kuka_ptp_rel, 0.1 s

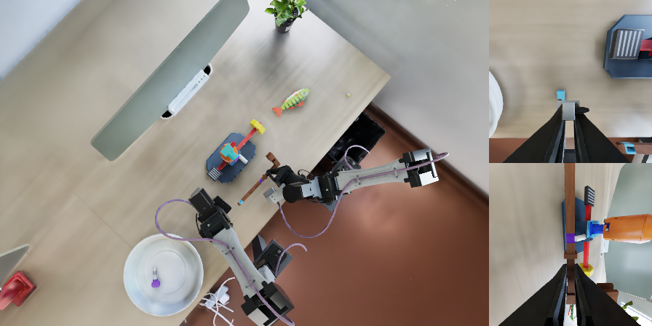R joints 53 55 22 -16 28 -51, 216 -63 114, 73 18 -66, 67 -3 74, 10. L joints -12 86 58 -51 -2 -11, 286 167 108, 19 -1 -98, 0 -100 1, 10. Camera 240 50 1176, 7 -7 -100, -75 -66 0

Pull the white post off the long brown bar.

R: GRIP(0.0)
L: PTP_REL {A1 0.85, A2 0.61, A3 -1.41, A4 4.74, A5 -0.43, A6 0.30}
L: GRIP(5.8)
